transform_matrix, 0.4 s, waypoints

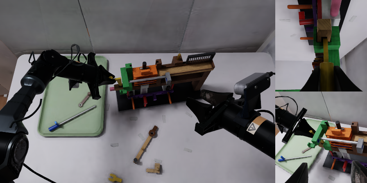R 263 -133 387, 67 59 -45, 50 -81 -31, 45. L 416 99 192, 13 -71 -70, 99 17 1, 13. Camera 67 12 864, 41 -1 -91, -1 -100 0
right matrix: 0.548 0.501 0.670 0.263 0.015 -0.806 0.591 -0.133 0.836 -0.314 -0.449 0.387; gripper: 0.045
left matrix: -0.110 0.986 0.125 0.416 0.689 0.167 -0.706 0.099 -0.717 0.009 -0.697 0.192; gripper: 0.013

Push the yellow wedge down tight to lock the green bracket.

right gripper: 0.046
left matrix: -0.103 0.989 0.103 0.419 0.702 0.146 -0.697 0.100 -0.705 0.001 -0.709 0.183; gripper: 0.000
